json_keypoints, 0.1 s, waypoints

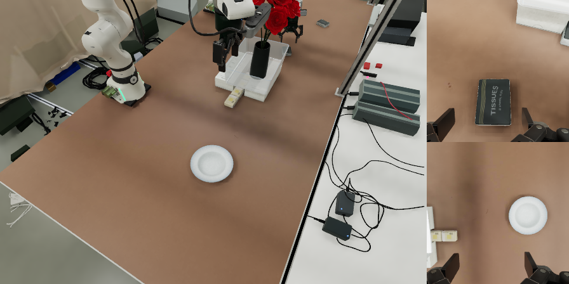R 586 -579 426, 3 -1 -100, 0 -100 1, 88. L 598 254 50, 22 -53 -82, -92 -39 1, 88. Camera 855 -1141 872, -30 50 -81, 87 49 -2
{"right": {"points": [582.5, -578.4, 546.3, 585.7, -524.8, 426.0, 586.3, -633.2, 426.6]}, "left": {"points": [571.4, 318.2, 148.5, 548.3, 233.2, 50.7, 647.8, 275.7, 50.1]}}

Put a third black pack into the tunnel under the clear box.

{"right": {"points": [582.6, -578.4, 546.3, 585.7, -524.9, 426.1, 586.3, -633.2, 426.7]}, "left": {"points": [569.4, 319.2, 149.8, 544.5, 234.7, 51.9, 645.2, 275.3, 51.4]}}
